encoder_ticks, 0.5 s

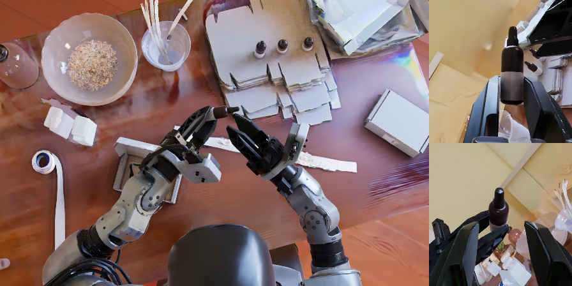R joints -4 -7 2 -24 61 23 29, 279 -42 217, 73 62 29, 58 -33 -74, 38. L joints -33 48 -35 -42 7 29 -12, 298 -1 222, 69 -71 -13, -50 -35 -79, 19. Camera 118 11 1029, 16 -2 -99, -12 -99 0
1997,1968,2067,1770,2739,2314,2379,38,1675,2592,1650,1572,2123,2382,1916,19

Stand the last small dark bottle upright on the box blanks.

1919,1987,2071,1790,2749,2332,2317,9,1675,2592,1650,1572,2123,2382,1916,6
